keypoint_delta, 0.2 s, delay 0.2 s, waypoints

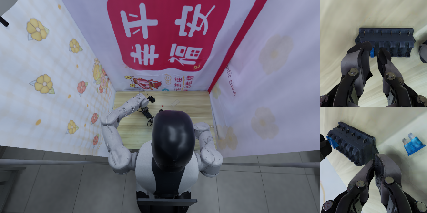R -98 1282 403, -43 73 53, 51 68 -53, 0. L -148 1248 475, 3 100 2, 66 0 -75, 9. Camera 1303, -1 92 38, 100 1 0

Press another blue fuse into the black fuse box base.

R518447521519530475529522481 L488471509584473549584483535
